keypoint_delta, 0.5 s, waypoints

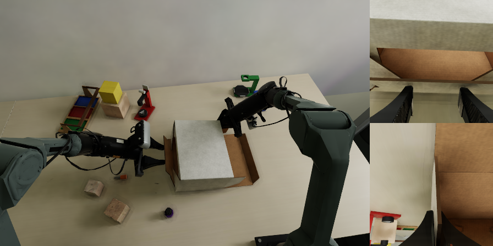R 116 651 435, -69 72 -6, 11 2 -99, 2. L -77 634 312, 85 52 10, 11 0 -99, 47. Camera 723, 0 82 57, 100 0 0

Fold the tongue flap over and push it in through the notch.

R499500500499500495498499504 L511493501503495505505493496
